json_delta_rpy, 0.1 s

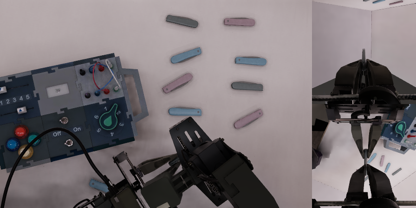R 251 -137 230, 4 2 -100, 86 50 5, 2. L 238 -114 199, 51 -86 1, 86 51 -1, 8. Camera 301 -4 844, 8 -11 -99, -4 -99 11

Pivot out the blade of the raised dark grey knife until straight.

{"right": {"grip": 0.00}, "left": {"grip": 0.00}}
